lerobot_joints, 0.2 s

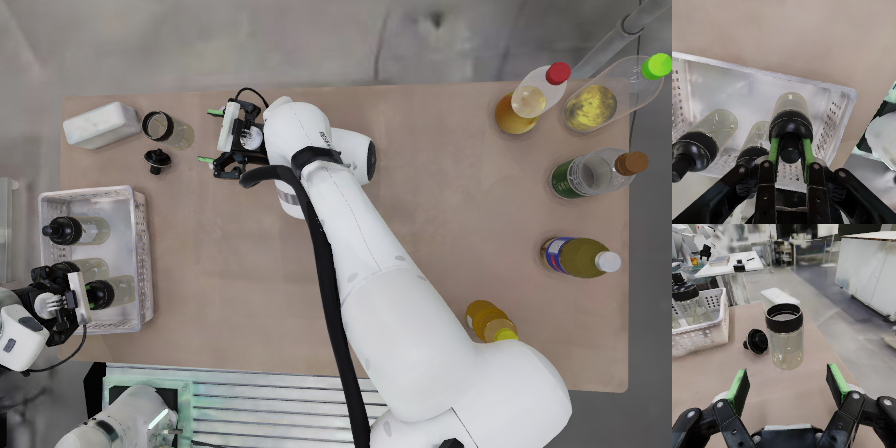R joints 25 43 10 -88 107 137 -133, 631 154 82, 20 95 -24, 98 -21 0, 82. L joints -9 -41 2 -158 2 118 71, 322 369 138, 0 0 -100, -97 -24 0, 22. Camera 449 -206 852, 1 14 -99, 0 -99 -14
{"right_j1.pos": 25.5, "right_j2.pos": 42.9, "right_j3.pos": 9.5, "right_j4.pos": -88.1, "right_j5.pos": 107.2, "right_j6.pos": 137.0, "right_j7.pos": -133.4, "right_grip.pos": 100, "left_j1.pos": -9.4, "left_j2.pos": -41.5, "left_j3.pos": 2.0, "left_j4.pos": -158.1, "left_j5.pos": 1.6, "left_j6.pos": 118.1, "left_j7.pos": 70.8, "left_grip.pos": 27}

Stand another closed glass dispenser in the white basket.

{"right_j1.pos": 26.5, "right_j2.pos": 44.7, "right_j3.pos": 9.5, "right_j4.pos": -85.5, "right_j5.pos": 107.1, "right_j6.pos": 137.9, "right_j7.pos": -132.7, "right_grip.pos": 100, "left_j1.pos": -9.4, "left_j2.pos": -41.5, "left_j3.pos": 2.0, "left_j4.pos": -158.1, "left_j5.pos": 1.6, "left_j6.pos": 118.1, "left_j7.pos": 70.8, "left_grip.pos": 57}
